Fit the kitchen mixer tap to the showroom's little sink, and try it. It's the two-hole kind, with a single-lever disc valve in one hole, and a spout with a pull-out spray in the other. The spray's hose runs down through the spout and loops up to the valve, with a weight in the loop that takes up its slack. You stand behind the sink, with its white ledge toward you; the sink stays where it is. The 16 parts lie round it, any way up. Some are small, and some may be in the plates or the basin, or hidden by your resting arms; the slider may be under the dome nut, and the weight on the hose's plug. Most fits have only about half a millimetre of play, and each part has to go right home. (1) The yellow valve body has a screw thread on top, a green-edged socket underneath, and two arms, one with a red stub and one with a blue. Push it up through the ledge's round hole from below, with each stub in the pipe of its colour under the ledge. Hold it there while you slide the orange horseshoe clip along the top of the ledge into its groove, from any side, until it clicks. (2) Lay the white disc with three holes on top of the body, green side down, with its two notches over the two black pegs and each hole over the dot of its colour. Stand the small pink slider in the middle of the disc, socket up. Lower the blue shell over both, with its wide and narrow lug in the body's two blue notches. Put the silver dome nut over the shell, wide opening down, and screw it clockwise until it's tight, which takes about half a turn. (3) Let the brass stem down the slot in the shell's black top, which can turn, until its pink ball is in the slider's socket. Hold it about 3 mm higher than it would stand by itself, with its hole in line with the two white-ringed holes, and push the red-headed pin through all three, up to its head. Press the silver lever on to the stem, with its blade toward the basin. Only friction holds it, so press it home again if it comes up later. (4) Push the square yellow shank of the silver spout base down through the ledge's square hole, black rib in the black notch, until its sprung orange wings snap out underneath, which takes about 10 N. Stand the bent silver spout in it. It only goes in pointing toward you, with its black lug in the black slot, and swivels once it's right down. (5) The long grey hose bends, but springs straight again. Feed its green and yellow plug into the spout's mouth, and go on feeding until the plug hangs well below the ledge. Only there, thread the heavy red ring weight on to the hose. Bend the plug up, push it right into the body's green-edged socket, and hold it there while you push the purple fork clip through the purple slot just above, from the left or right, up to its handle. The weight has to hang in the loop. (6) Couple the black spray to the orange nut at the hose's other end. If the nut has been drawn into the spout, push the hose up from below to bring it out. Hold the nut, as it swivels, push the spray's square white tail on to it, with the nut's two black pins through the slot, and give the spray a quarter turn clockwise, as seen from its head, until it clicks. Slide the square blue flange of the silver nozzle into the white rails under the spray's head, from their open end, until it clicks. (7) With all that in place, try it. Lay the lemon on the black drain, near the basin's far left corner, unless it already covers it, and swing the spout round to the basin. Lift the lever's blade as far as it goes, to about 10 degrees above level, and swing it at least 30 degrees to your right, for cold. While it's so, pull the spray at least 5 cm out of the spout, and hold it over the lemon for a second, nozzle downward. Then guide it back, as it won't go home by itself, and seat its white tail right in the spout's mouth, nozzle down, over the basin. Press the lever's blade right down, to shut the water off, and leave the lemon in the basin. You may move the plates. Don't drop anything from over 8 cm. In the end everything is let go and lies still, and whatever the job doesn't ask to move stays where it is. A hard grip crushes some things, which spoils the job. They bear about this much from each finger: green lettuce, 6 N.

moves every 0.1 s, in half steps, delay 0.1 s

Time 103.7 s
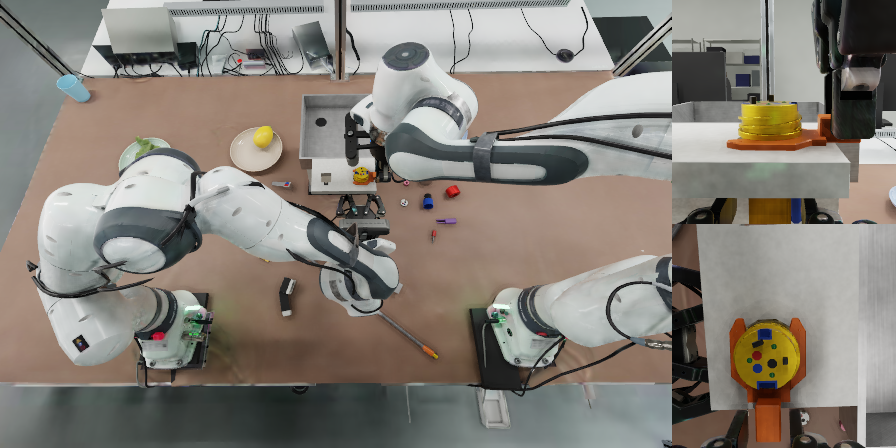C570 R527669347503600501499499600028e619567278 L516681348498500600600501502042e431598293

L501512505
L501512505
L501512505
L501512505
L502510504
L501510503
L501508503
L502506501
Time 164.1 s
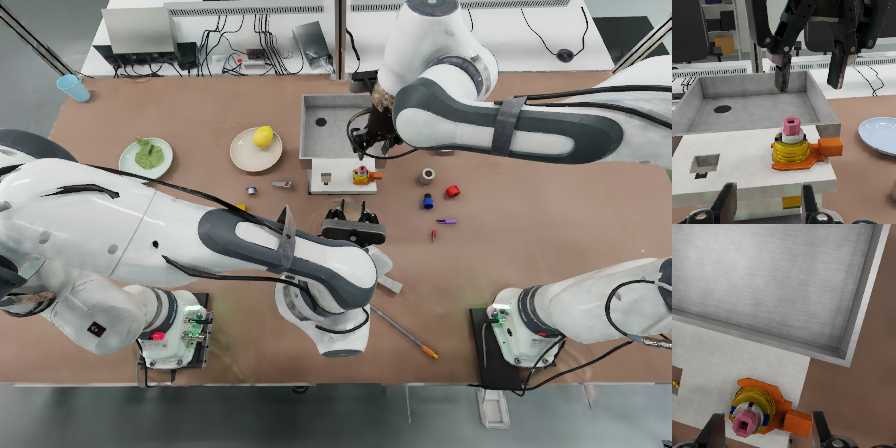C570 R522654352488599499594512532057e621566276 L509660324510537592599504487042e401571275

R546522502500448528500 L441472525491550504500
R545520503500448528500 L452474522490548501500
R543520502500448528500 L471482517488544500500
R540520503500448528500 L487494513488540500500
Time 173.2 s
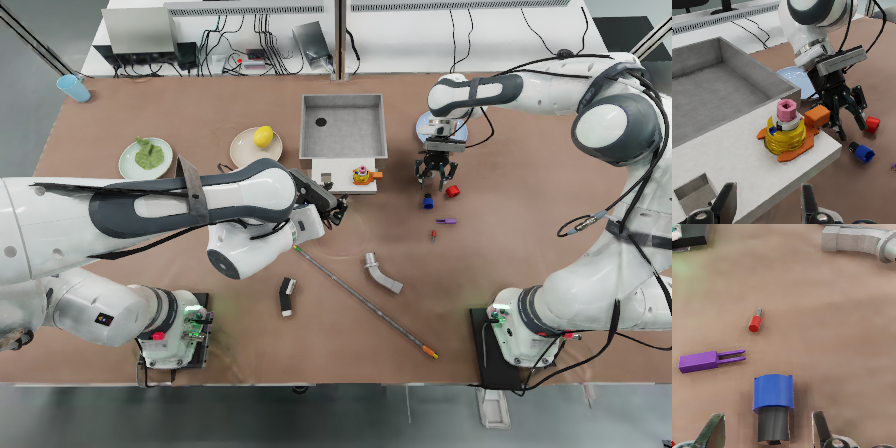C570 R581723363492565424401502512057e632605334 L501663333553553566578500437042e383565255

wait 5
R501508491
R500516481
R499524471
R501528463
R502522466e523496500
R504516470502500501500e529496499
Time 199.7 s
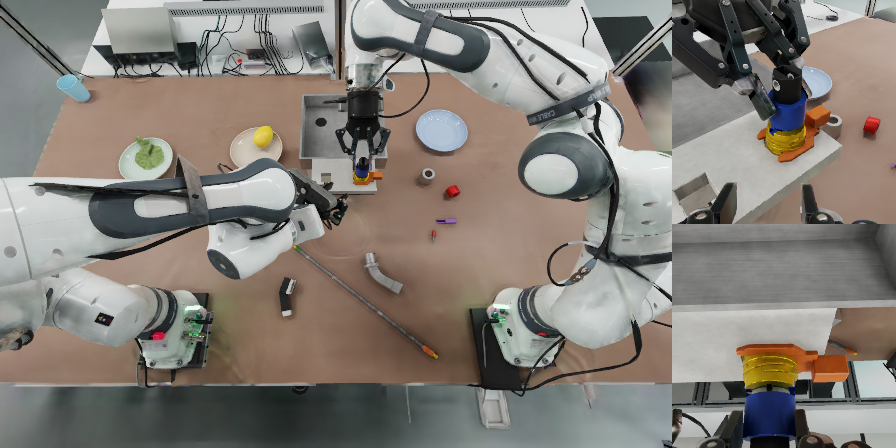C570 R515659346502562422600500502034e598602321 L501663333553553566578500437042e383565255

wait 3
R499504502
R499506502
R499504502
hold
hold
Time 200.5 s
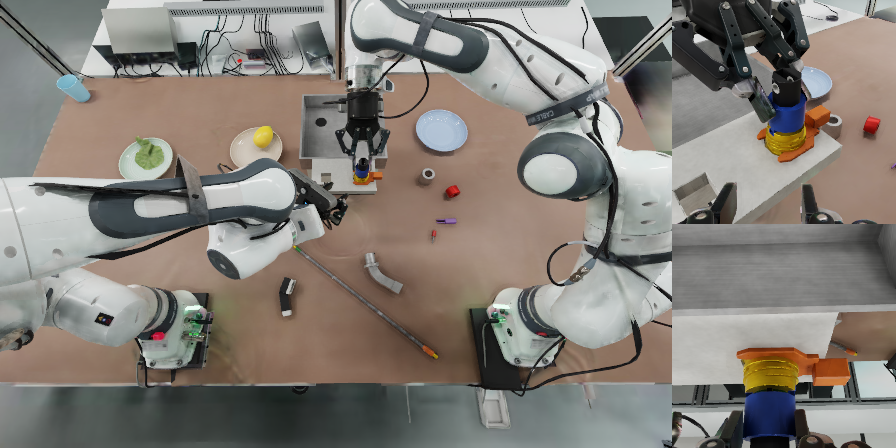C570 R515660346501562421600501502034e598602321 L501663333553553566578500437042e383565255

hold
R500504500
R500508500
R500506500
R500506500
R500508500
R500506500
R500506500
R500506500
R500508500
R500506500
R500506500
R500506500
R500506500
R500506500
R500506500
R499506502
R501506503
R501506503
R501506503
R501506503
R501506503
R501506503
R501506503
R501506503
R501506503
R501506503
R501506505
R501506505
R500506504
R500506504
R501506505
R501506505
R500506504
R500506504
R501506505
R501506505498498499490
R501506505
R501506505
R501506505
R501506505
R501506505
R501506505
R501506505
R501506505
R501506505
R502506508
R502506508
R502506508
R502506508
R502506508
R502506508
R502506508
R502506508
R502506508
R502506508
R502506508
R503506511498496499490
R503506511
R503506511
R503506511
R501506510
R501506510
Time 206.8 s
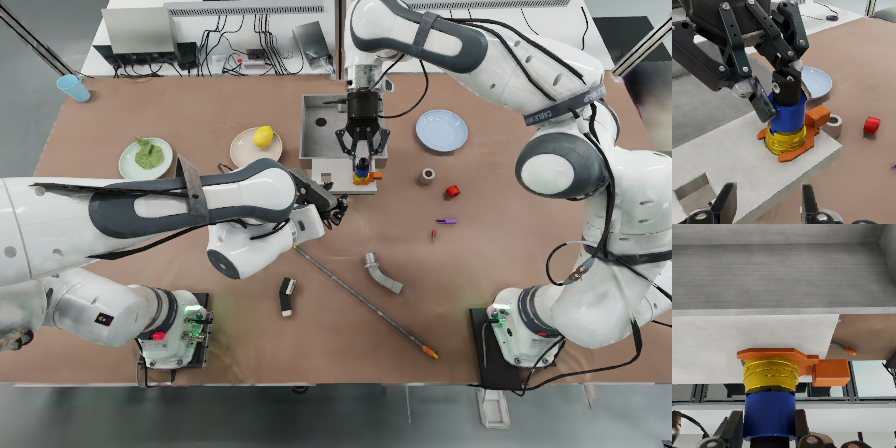C570 R515660346502561421600501503034e598603321 L501663333553553566578501437042e383565255

R501506510
R501506510
R501506510
R503506511
R503506511
R503506511
R503506511
R503506511
R503506511
R503506511
R503506511
R503506511
R503506511
R502506508
R501506505
R501506503501500498490
R500506500
R500506500
R500506500
R500506500
R500506500
R500506500
R500506500
R500506500
R500506500
R500506500
R500506500502498497490
R500506500502496497490
R500506500502494497490
R500506500502494497490
R500506500502494497490
R500506500501494498490
R500506500501494498490
R500506500501494498490
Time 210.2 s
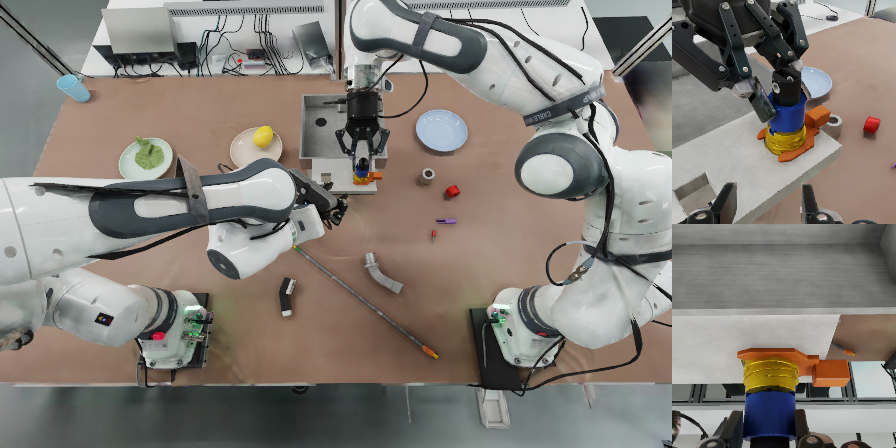C570 R515660346502561421600501504034e598603321 L501663333553553566578501437042e383565255

R500506500502494497490
R500506500500496496490
R500506500500496496490
R500506500500494496490
R500506500500492496490
R500506500500490496490
R500506500500488496490
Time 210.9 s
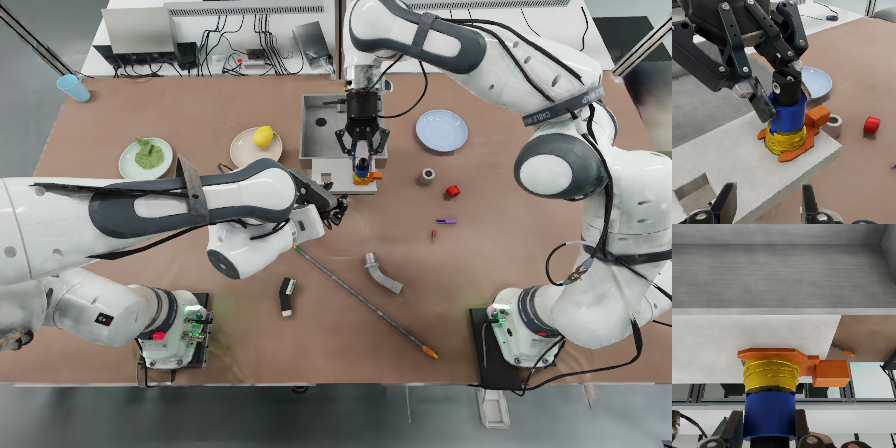C570 R515660346503561421600501505034e597604322 L501663333553553566578501437042e383565255

R500506500499490497490
R499506502499492497490
R499506502501494498490
R499506502
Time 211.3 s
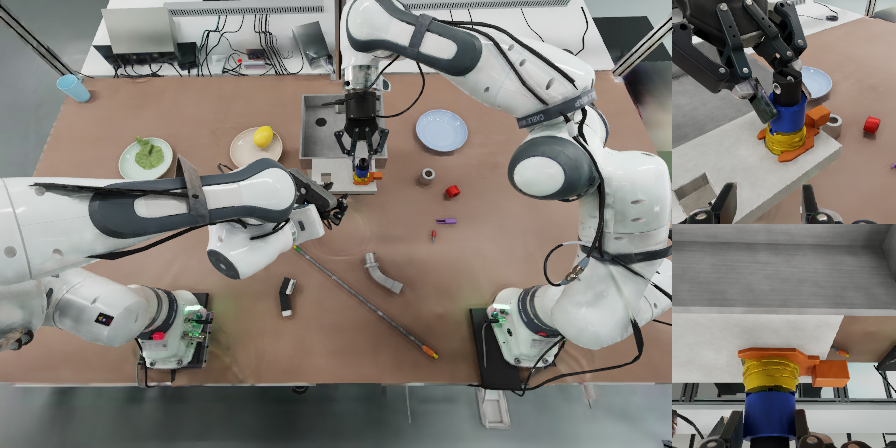C570 R515660346505561421600501508034e596606322 L501663333553553566578501437042e383565255

R499506502
R499506502
R499506502
R499506502
R499506502502502497490
R499506502502508497490
R499506502502514497490
R499506502502520497490
R499506502502518497490
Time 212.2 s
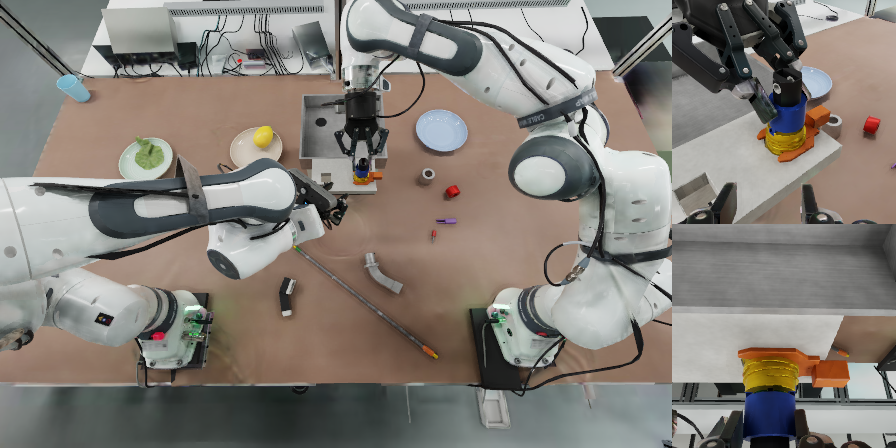C570 R515660346505561421600502507034e596605322 L501663333553553566578501437042e383565255

R499506502500516496490
R499506502500512496490
R497506501499512495490
R497506501499510495490
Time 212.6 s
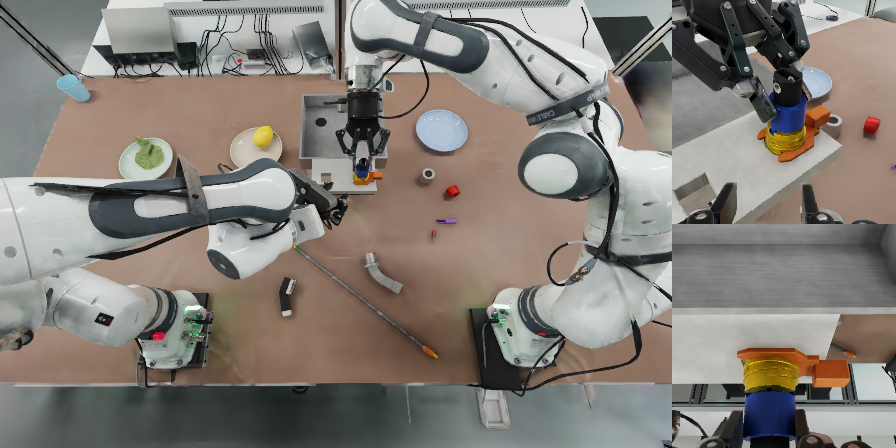C570 R515660346502562422600502504034e598602321 L501663333553553566578501437042e383565255

R497506501499510495490
R497506501499510495490
R497506501499510495490
R497506501499512495490
R497506501499514495490
R497506501499516495490
R497506501500518496490
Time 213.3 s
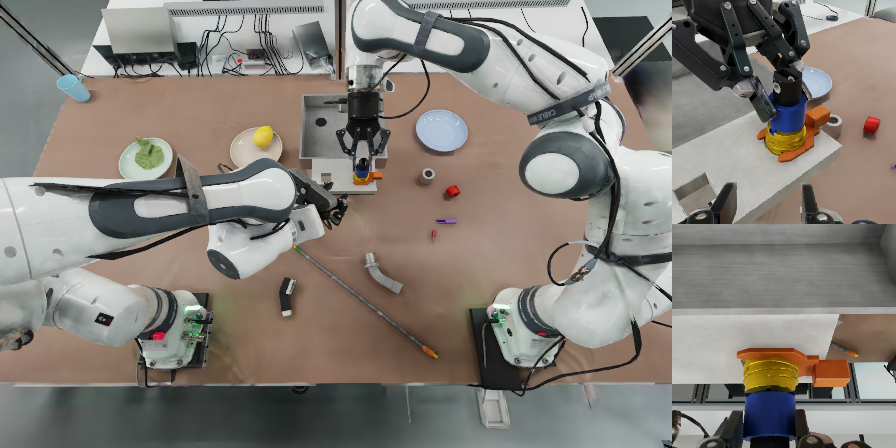C570 R515660346501562421600502503034e599602321 L501663333553553566578501437042e383565255

R497506501500516496490
R499502497499514495490
R498500499500510496490
R498500499499510497490
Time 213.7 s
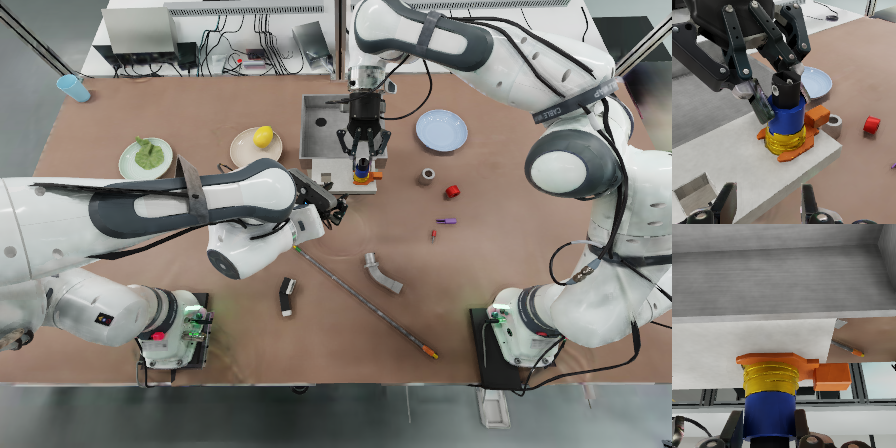C570 R515661346498562422600502499034e600600320 L501663333553553566578501437042e383565255

R498500499498510496490
R498500499498508496490
R498500499498508496490
R498500499498508496490
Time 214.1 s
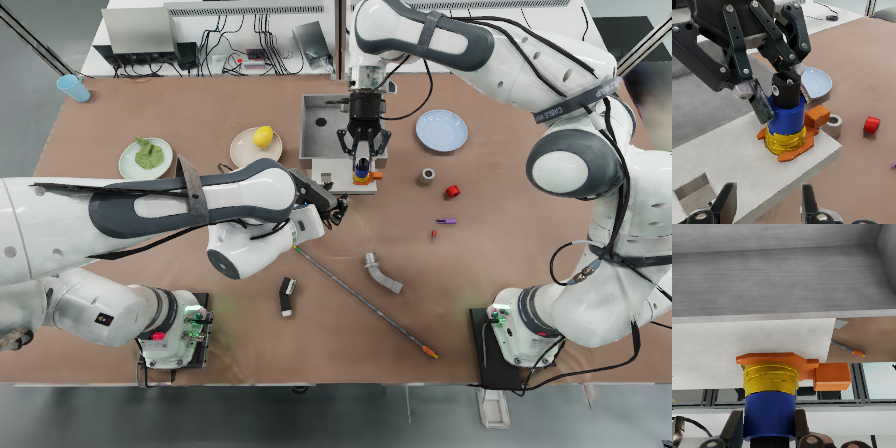C570 R515661346498562422600502499034e600600320 L501663333553553566578501437042e383565255

R498500499499506497514
R500500500499504497514
R500500500500502500514
R500500500500500500510
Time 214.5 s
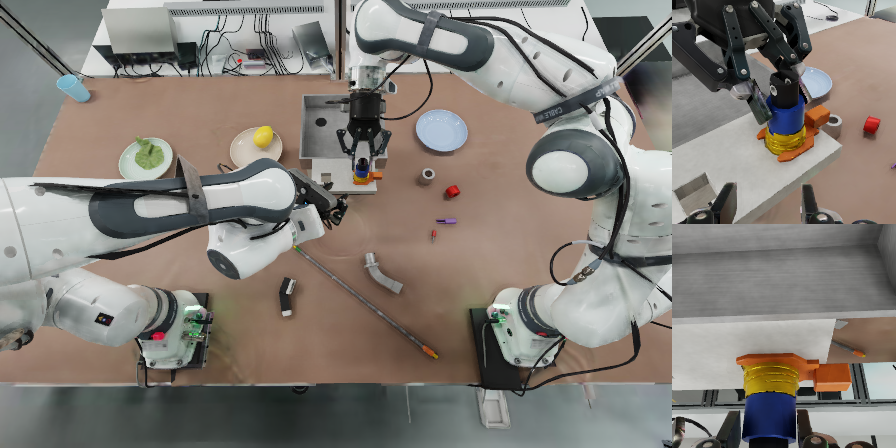C570 R515661346498562422600502498043e600600320 L501663333553553566578501437042e383565255

R499494497
R499488497
R498488499
R498486499
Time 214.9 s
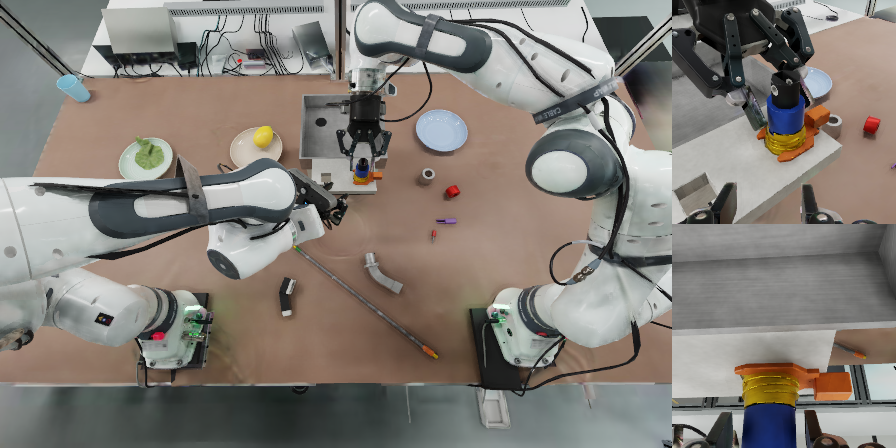C570 R515662346498562422600502498048e600600320 L501663333553553566578501437042e383565255

R498486499
R498486499
R498486499
R498486499
R498486499
R498486499
R499488497
R501490498
R502492497
R504494498
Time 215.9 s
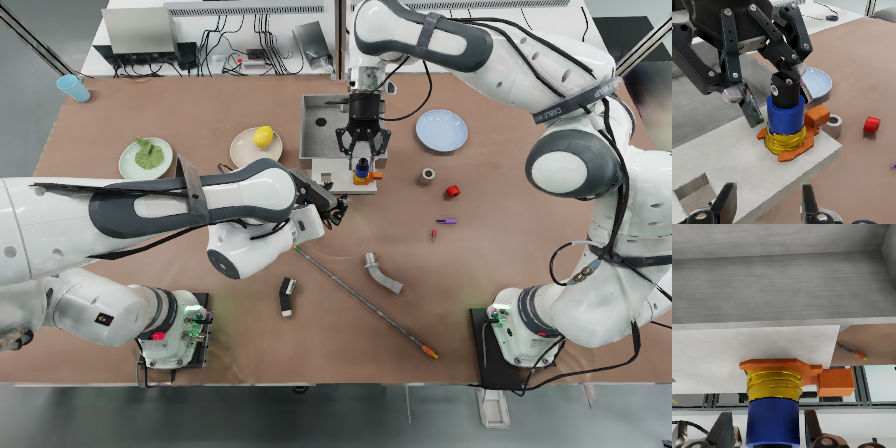C570 R515661346497563422600502498048e600600320 L501663333553553566578501437042e383565255

R504496498
R504496498
R504496498
R504496498
R501496498
hold
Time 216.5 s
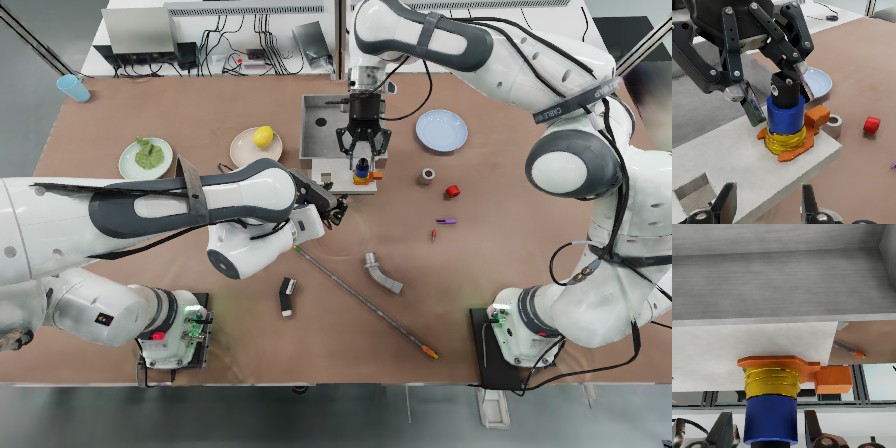C570 R515661346498562422600502499048e600600320 L501663333553553566578501437042e383565255

hold
R501488503507502500526 L496490495
R500478507514502499526 L491478488
R501456514530502497525 L488472486
